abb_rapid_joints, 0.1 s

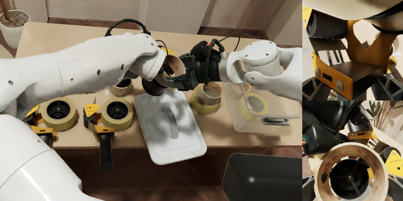R joints 27 -53 -38 -102 101 12 10, 488 47 279, 35 72 -60, 91 -42 2, 83. L joints -9 -41 15 -106 8 41 -47, 565 158 249, 70 1 -71, -66 37 -65, 45. Camera -33 203 853, 57 -14 -81, 0 -99 17
T_ROB_R: MoveAbsJ [27.3,-53.3,-37.6,-101.6,100.9,11.5,9.5], vmax, fine, tool0;
T_ROB_R: g_MoveTo 83.1;
T_ROB_L: MoveAbsJ [-8.9,-41.3,14.8,-105.6,8.1,40.8,-46.9], vmax, fine, tool0;
T_ROB_L: g_MoveTo 44.8;

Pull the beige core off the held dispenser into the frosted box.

T_ROB_R: MoveAbsJ [27.3,-53.3,-37.8,-101.4,100.9,11.7,9.8], vmax, fine, tool0;
T_ROB_R: g_MoveTo 42.0;
T_ROB_L: MoveAbsJ [-8.9,-41.3,14.7,-105.7,8.1,40.8,-46.8], vmax, fine, tool0;
T_ROB_L: g_MoveTo 0.0;
